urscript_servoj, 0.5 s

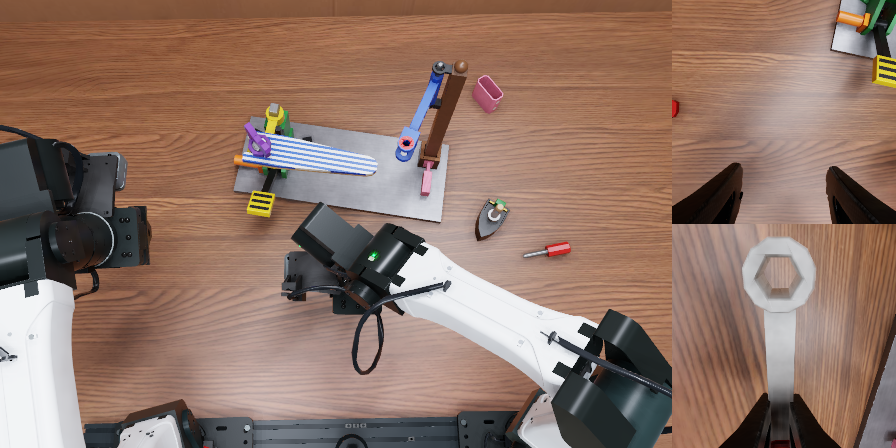R joints 52 95 66 -49 4 -38, 225 7 93, 20 13 -97, 98 -2 20, 11. L joints 13 69 73 -72 8 11, 255 288 232, 39 -5 -92, 1 -100 6, 47. Camera 27 32 912, 33 -1 -95, -2 -100 0
servoj([0.9035, 1.6495, 1.1548, -0.8546, 0.0686, -0.6704]) # right
rq_move(224) # right
servoj([0.2280, 1.2107, 1.2787, -1.2559, 0.1327, 0.1888]) # left
rq_move(128) # left

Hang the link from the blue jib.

servoj([0.8675, 1.4445, 1.0350, -0.7251, 0.0582, -0.9285]) # right
rq_move(255) # right
servoj([0.0357, 1.2885, 1.3739, -1.3710, 0.3015, 0.1374]) # left
rq_move(127) # left
